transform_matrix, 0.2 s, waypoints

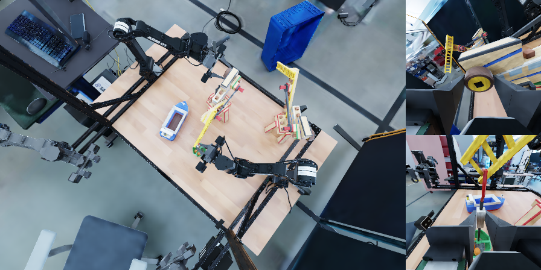R -148 -58 162, -6 96 -27, 100 7 2, 14. L 192 57 259, 20 -96 -22, -86 -6 -51, 51. Camera -271 -193 1109, 18 16 -97, 65 -76 0
right matrix: -0.039 0.998 -0.058 -0.148 0.272 0.066 0.960 -0.058 0.961 0.022 -0.274 0.162; gripper: 0.014
left matrix: -0.474 -0.857 0.199 0.192 -0.286 -0.064 -0.956 0.057 0.832 -0.511 -0.215 0.259; gripper: 0.051

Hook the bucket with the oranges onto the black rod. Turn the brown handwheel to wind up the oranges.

right matrix: -0.028 0.998 -0.056 -0.150 0.272 0.062 0.960 -0.058 0.962 0.012 -0.273 0.162; gripper: 0.000
left matrix: -0.472 -0.859 0.196 0.192 -0.282 -0.063 -0.957 0.057 0.835 -0.507 -0.212 0.259; gripper: 0.010
